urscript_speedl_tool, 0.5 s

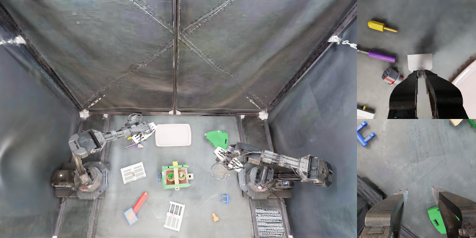R 257 1097 263, -14 98 -12, -75 -3 66, 35. L -176 1201 456, -16 98 14, 74 3 67, 7. Camera 1243, 2 90 44, 100 -3 0

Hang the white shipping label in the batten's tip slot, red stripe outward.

speedl(in_tool([-0.060, 0.058, 0.024, -0.08, -0.42, -0.27]), a=5) # right
rq_move(110) # right
speedl(in_tool([-0.082, 0.069, -0.057, -0.03, -0.51, 0.06]), a=5) # left
rq_move(255) # left
